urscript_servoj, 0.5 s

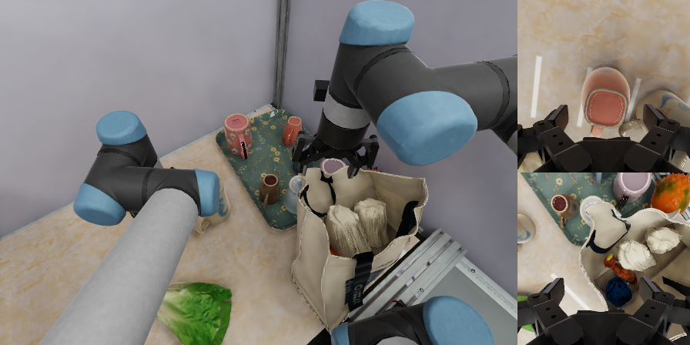R joints -204 -116 115 -89 -89 17, 335 -302 308, 1 1 -100, -65 -76 -1, 85. L joints -220 -62 89 -117 -90 -54, 583 -13 117, 0 0 -100, 23 -97 0, 85. Camera 150 1 757, 48 -35 -81, -60 -80 0
servoj([-3.5523, -2.0243, 2.0098, -1.5570, -1.5583, 0.2934]) # right
rq_move(0) # right
servoj([-3.8417, -1.0804, 1.5496, -2.0427, -1.5719, -0.9375]) # left
rq_move(0) # left

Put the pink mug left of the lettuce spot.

servoj([-3.8449, -1.0497, 1.5809, -2.1025, -1.5719, -0.9311]) # left
